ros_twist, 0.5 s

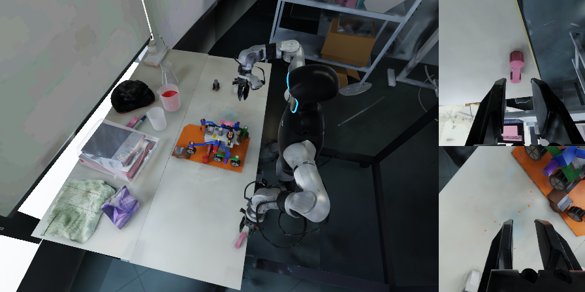R 219 -206 149, 0 42 -91, 73 62 28, 21. L 139 349 43, 20 46 -87, -91 41 1, 23. Camera 200 532 902, 9 -53 -85, -99 -16 0

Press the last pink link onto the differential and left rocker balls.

right_twist: {linear: {x: 0.000, y: 0.000, z: 0.000}, angular: {x: 0.00, y: 0.00, z: 0.00}}
right_gripper: {position: 0.022}
left_twist: {linear: {x: 0.013, y: 0.025, z: -0.049}, angular: {x: 0.00, y: 0.00, z: 0.00}}
left_gripper: {position: 0.023}
